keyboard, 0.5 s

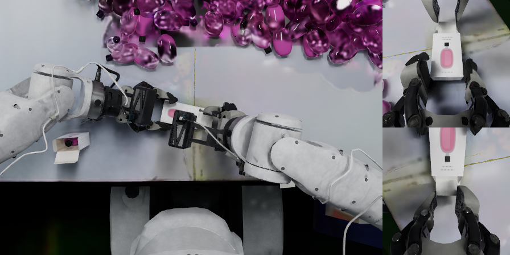R 35 828 -85, -38 92 6, 19 1 98, 30. L -59 837 -64, 90 40 -18, -20 0 -98, 51. Camera 863, -1 99 -12, 100 1 0

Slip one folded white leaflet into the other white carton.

R> a12 f1 w3 x3 L> x4
